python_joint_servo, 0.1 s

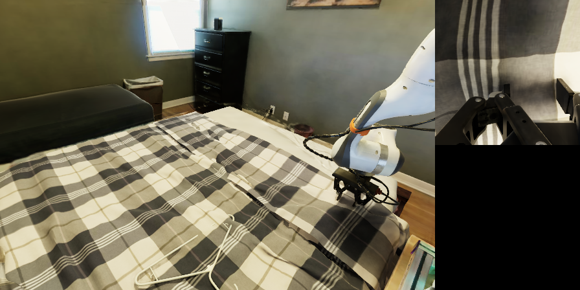R joints -20 23 -14 -149 30 169 27, 315 -267 102, 0 1 -100, 100 -1 0, 53. Camera 189 540 721, 65 -56 -52, -63 -77 4
arm.servo_j([-0.344, 0.394, -0.251, -2.600, 0.530, 2.954, 0.469])
arm.gripper.move(0.053)

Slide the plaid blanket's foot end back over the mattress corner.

arm.servo_j([-0.365, 0.421, -0.234, -2.585, 0.549, 2.979, 0.437])
